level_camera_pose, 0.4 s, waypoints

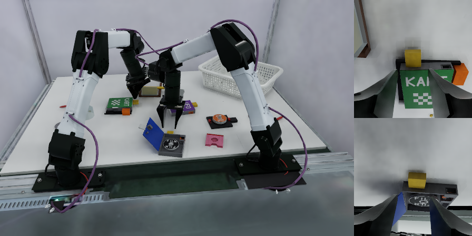R -24 565 790, -3 98 -18, 99 1 -14, 45. L -174 549 1000, 30 95 3, 9 0 -100, 45. Camera 607, 0 56 83, 100 0 0
R494641448497598482599501486045 L457637500530595503509500400045

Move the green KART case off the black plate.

R494641448497598482599501486046 L456639500526596503508501400046
